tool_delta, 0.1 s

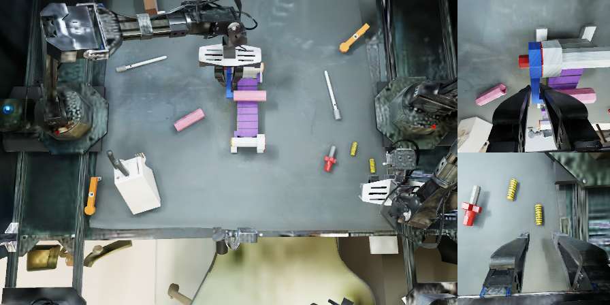R 382 994 118, 0 87 50, 100 -1 0, 33. L -9 968 368, -1 97 -25, 100 0 -2, 11. Camera 1039, -1 98 18, 100 1 0

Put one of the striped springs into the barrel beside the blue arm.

R500501516500500498499 L500500500500500500489
